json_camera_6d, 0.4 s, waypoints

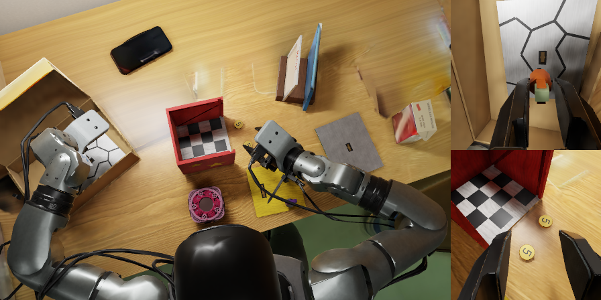R 57 -23 892, -66 -38 65, 59 -79 14, 37. L -294 13 876, -5 9 99, 72 70 -3, 17. Camera 942, 0 -19 -98
{"right": {"position": [0.057, -0.023, 0.892], "rotation": [-0.460, -0.474, -0.751, 0.592, -0.794, 0.139], "gripper": 0.037}, "left": {"position": [-0.294, 0.013, 0.876], "rotation": [0.696, -0.710, 0.104, 0.716, 0.698, -0.025], "gripper": 0.017}}

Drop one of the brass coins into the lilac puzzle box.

{"right": {"position": [0.059, -0.017, 0.907], "rotation": [-0.486, -0.493, -0.721, 0.595, -0.792, 0.139], "gripper": 0.038}, "left": {"position": [-0.293, 0.014, 0.877], "rotation": [0.696, -0.710, 0.105, 0.716, 0.698, -0.025], "gripper": 0.000}}
